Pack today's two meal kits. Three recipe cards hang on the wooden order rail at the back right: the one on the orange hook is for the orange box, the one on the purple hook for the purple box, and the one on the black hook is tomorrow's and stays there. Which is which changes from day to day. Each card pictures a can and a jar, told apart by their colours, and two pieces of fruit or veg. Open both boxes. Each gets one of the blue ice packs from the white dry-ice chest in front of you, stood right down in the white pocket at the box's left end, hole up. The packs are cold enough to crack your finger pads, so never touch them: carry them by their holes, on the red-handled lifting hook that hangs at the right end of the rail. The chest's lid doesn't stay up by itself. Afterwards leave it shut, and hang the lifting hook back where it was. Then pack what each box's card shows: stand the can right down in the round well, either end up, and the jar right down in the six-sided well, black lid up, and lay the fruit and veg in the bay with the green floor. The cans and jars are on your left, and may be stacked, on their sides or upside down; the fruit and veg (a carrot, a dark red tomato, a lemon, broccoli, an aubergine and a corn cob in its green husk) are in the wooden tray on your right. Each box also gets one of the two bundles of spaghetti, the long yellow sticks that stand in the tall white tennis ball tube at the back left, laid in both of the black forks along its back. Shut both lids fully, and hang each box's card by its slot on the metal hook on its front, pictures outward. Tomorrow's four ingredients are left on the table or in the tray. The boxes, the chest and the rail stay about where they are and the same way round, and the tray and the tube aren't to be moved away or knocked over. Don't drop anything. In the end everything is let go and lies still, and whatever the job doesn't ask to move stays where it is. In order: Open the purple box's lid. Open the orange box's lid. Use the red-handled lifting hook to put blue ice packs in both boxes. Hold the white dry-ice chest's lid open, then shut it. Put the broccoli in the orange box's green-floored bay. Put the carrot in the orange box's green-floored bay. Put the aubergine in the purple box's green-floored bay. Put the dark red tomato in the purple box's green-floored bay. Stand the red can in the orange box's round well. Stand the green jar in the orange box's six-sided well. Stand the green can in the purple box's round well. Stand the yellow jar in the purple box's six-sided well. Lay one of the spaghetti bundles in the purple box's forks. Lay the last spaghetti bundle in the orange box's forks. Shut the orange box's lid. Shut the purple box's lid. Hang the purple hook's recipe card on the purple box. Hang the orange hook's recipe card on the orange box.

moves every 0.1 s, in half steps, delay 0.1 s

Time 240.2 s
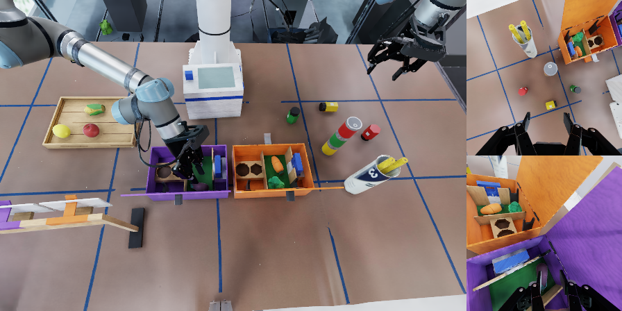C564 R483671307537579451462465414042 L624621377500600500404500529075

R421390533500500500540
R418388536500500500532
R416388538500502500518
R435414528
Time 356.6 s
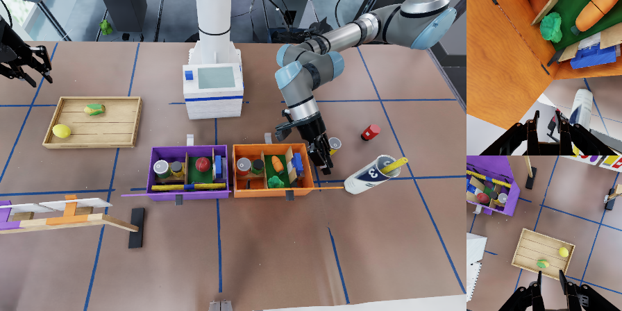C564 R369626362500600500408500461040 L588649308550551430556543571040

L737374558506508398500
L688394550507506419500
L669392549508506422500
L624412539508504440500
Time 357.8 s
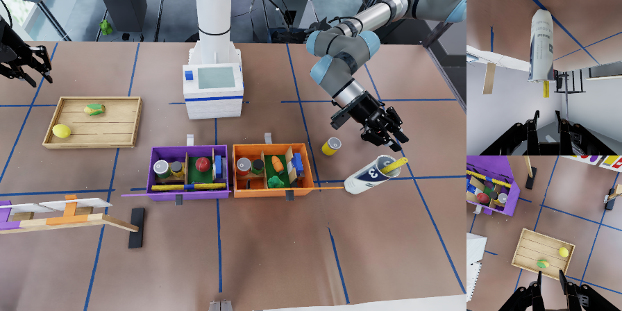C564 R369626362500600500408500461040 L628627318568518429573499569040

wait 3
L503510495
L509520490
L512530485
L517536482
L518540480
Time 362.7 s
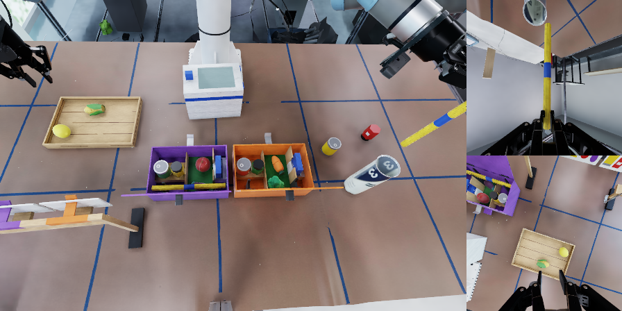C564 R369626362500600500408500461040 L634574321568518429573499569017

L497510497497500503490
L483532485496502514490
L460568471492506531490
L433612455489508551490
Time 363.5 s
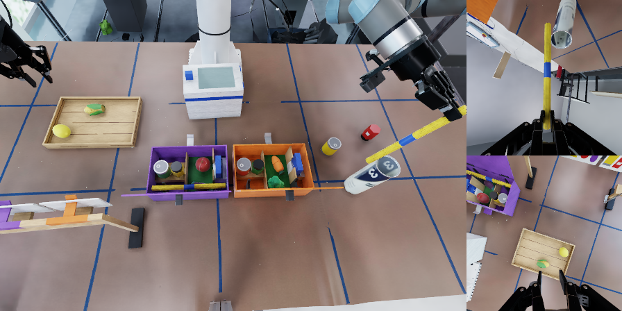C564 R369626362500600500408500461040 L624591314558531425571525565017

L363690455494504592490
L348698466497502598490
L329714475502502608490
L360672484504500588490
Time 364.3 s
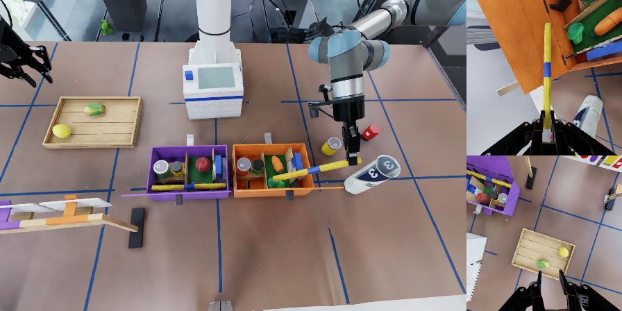C564 R369626362500600500408500461040 L591636307519562424532570564017

L375628527518498571490
L405594524515498554490
L437562519512498534490
L462536513507500520490
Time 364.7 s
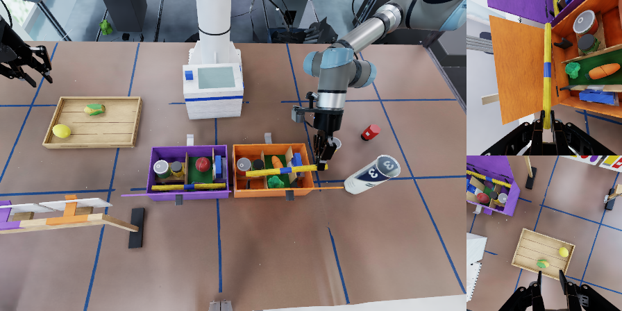C564 R369626362500600500408500461040 L576652310499570428510572569017

L478520506503500511490
L487510503
L491506502
L494504500
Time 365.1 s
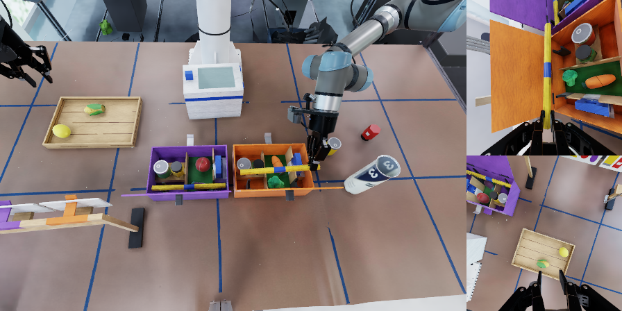C564 R369626362500600500408500461040 L573655311495571430505571571017

L496502501
hold
hold
hold
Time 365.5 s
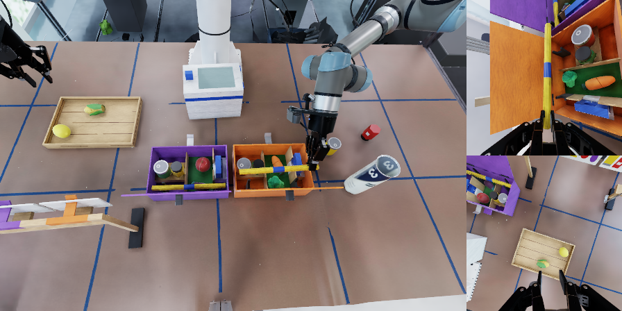C564 R369626362500600500408500461040 L572656311495571430504571571017

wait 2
L501512496502500501490
L502524494504500501490
L502534492506500502490
L503542490506498502490
L503534490506498502490
L505536489506498502490
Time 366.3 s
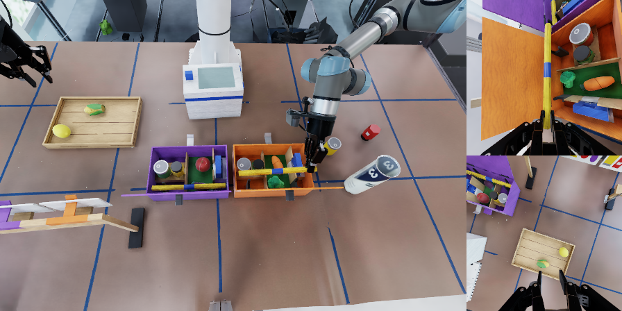C564 R369626362500600500408500461040 L572660311494572431504569572017

L505538489506498502490
L505540489508498502490
L506542487508498502490
L505534489506500502490
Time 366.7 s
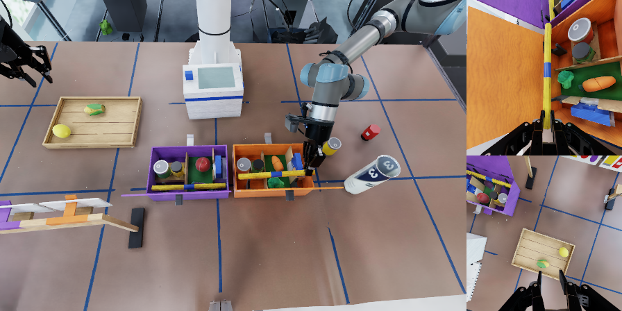C564 R369626362500600500408500461040 L572664310494574433504567574017

L503536488
L504536486503500503490
L504540486
L503534488
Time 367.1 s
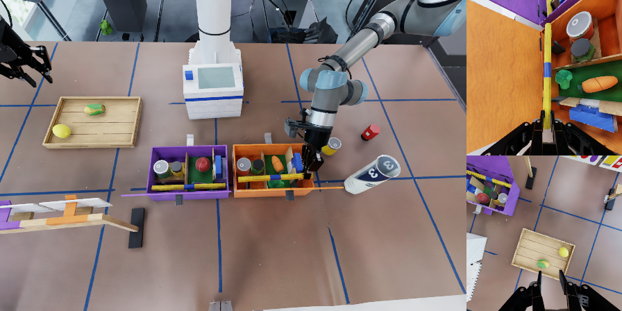C564 R369626362500600500408500461040 L572669309494576435503565576017

L504536486
L504538486
L501534488
L500528492
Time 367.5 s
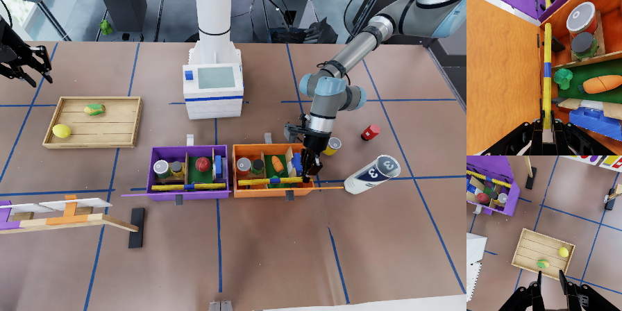C564 R369626362500600500408500461040 L573674307493576435503565576017

L500518494
L501510496502498501514
L501504498502498501507
L501500498502500501507
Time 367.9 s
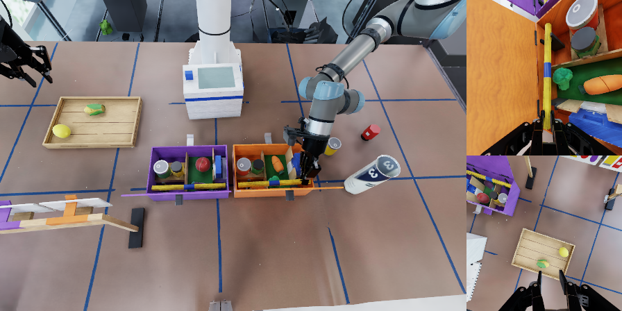C564 R369626362500600500408500461040 L573676306493576436502565576017

L502498499500500500507
L502480507500500500507
L505462514
L504424524
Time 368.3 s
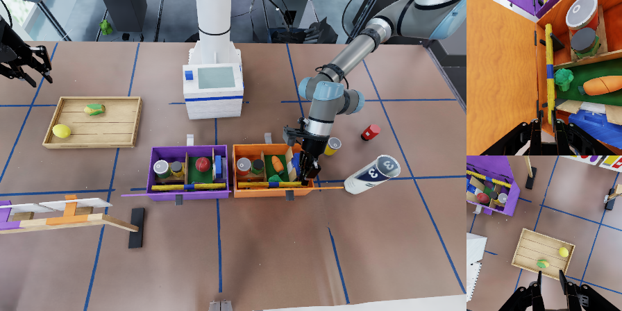C564 R369626362500600500408500461040 L572676307493577436502564577024

L504394530
L498386522
L493388511
L479384484500500500512
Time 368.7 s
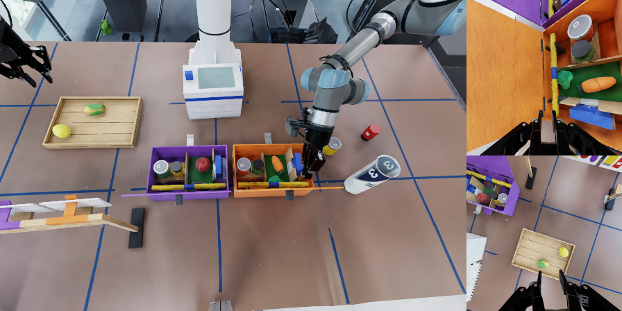C564 R369626362500600500408500461040 L572666309493577436502564577024

L465380460500500500512
L454374440500500500512
L445368427498500499512
L440366420498500499506
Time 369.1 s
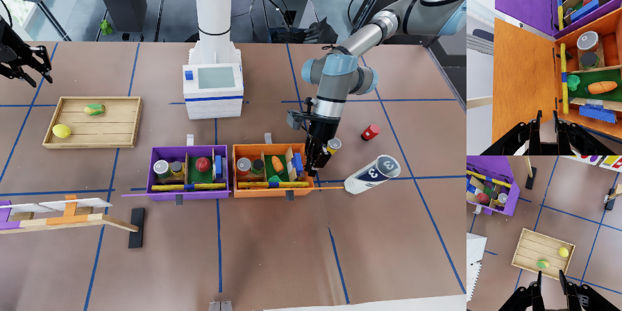C564 R369626362500600500408500461040 L569652306493577436502564577033

L439364418
L440364416
L440362416
L440364416
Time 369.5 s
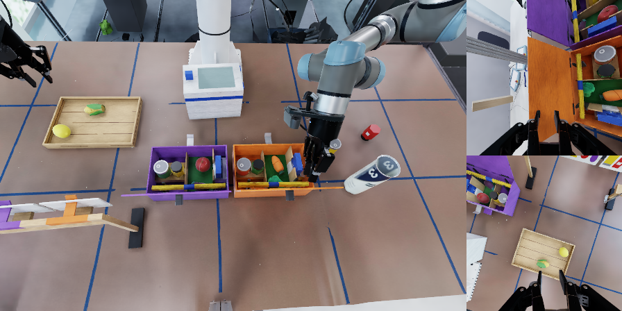C564 R369626362500600500408500461040 L562636296493576436502564576037

L440364414
L440364414
L440364414
L455396436
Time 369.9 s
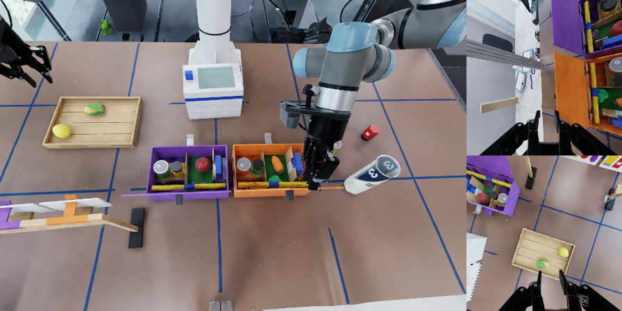C564 R369626362500600500408500461040 L554620285493576436502564576037

L470428457
L484458475
L493478488
L498490493
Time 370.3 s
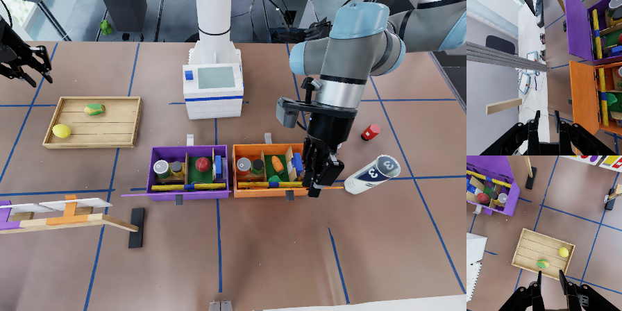C564 R369626362500600500408500461040 L550610279493576436502564576036

L499496498
hold
hold
hold
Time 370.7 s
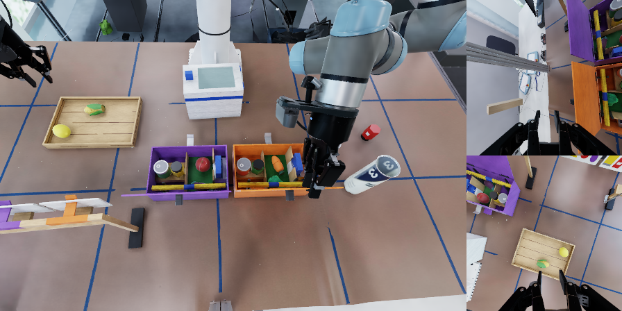C564 R369626362500600500408500461040 L549609278493576436502565576036

hold
hold
hold
L501502502
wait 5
L499508496504498501500
L503526488514488502500
L509554475526474505500
L516580463541456509500
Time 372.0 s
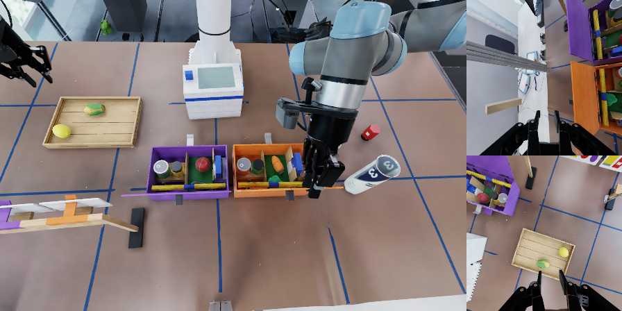C564 R369626362500600500408500461040 L550611279494578437501563578036

L524600455555436512500
L530610456566414515500
L530606466574396516500
L528592480581378515500
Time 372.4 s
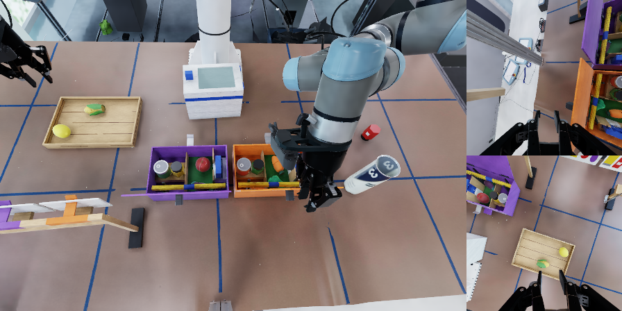C564 R369626362500600500408500461040 L552623274503589455479545587036

L519566497581364513500
L509536513580354511500
L495502528577348508500
L483474535570350502500
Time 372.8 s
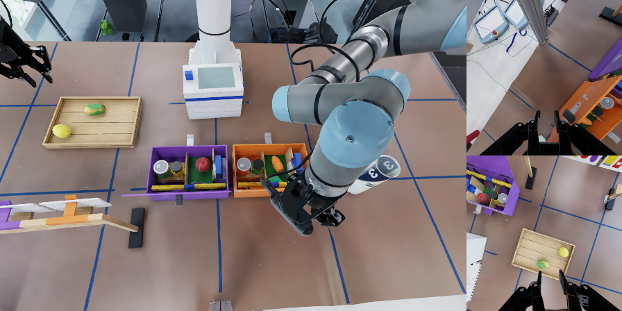C564 R369626362500600500408500461040 L554634274512599493432514572036

L471454538565358498500
L466442534555372496500
L466440528545394495500
L472448520532420496500
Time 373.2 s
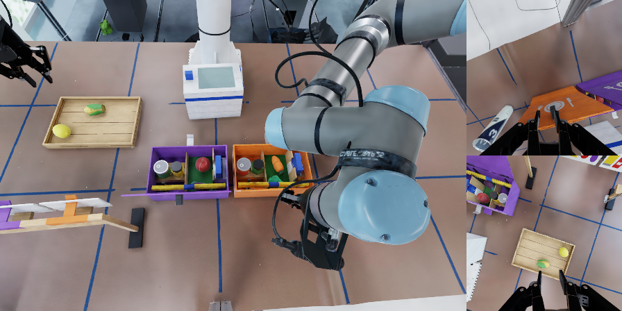C564 R369626362500600500408500461040 L551631278506596526403499524036

L480462511519448497500
L489474503511470497500
L496484499505484497500
L499488498502492499500
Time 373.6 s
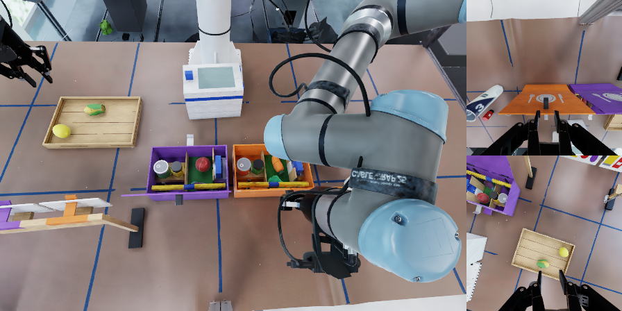C564 R369626362500600500408500461040 L548627281499593537400500498036

L501490496
L501490496
L501492496
L501494496
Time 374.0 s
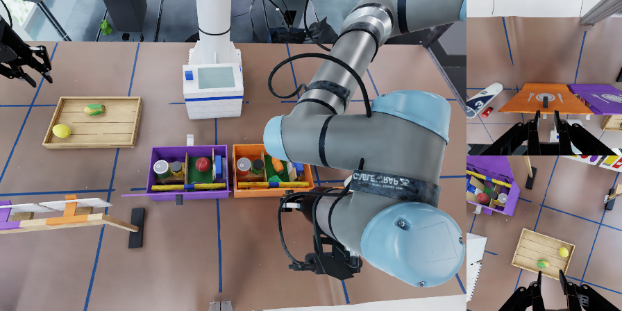C564 R369626362500600500408500461040 L548626281499592538400501495036

L501496498
L501500498
hold
hold
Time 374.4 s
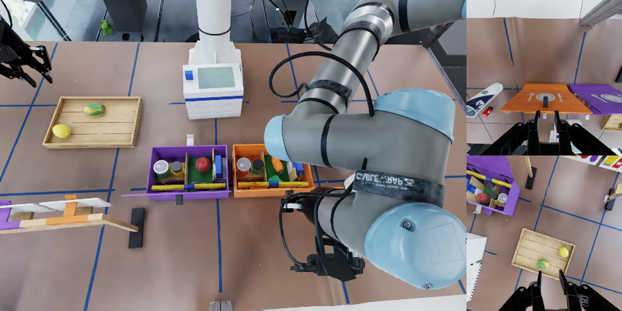C564 R369626362500600500408500461040 L548625280498593538400501495036

hold
R502504494
R508512477502500501500
R519526451504502501500
R534540418506506502500
R552550383508508502500
R574554352510510501500
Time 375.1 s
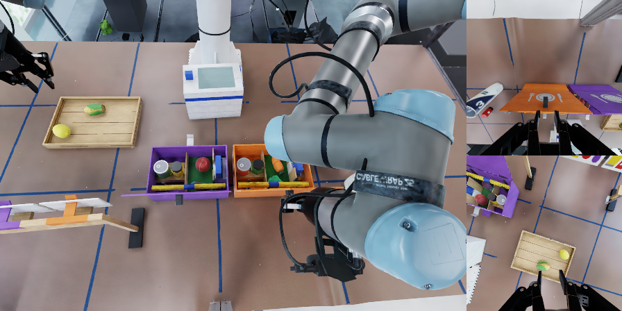C564 R371629357499600501408500462040 L548625280498593538400500495036

R598552323512512501500
R622540303514514502500
R649524289514516502500
R622510338512514503500
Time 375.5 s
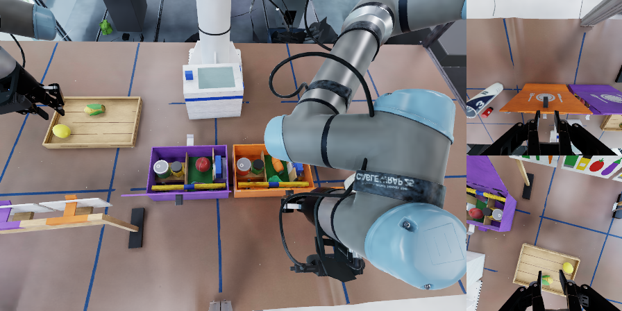C564 R382636337499600506406501466040 L548625280498593538400500495036

R639490336512514503500
R657470337512514503500
R681448331514516502500
R649452368510512501500
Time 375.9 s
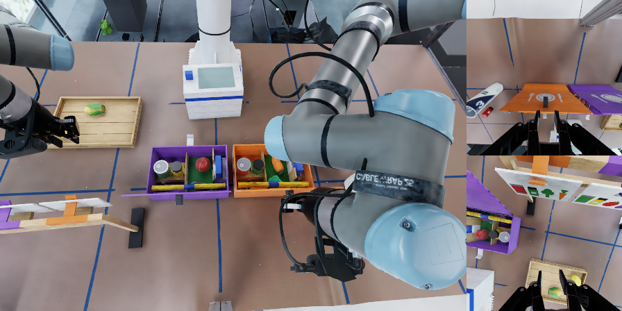C564 R398636316498599511404501472040 L548625280498593538400500495036

R659432375510514501500
R663416384510514501500
R672400390510514503500
R673390401510514503500
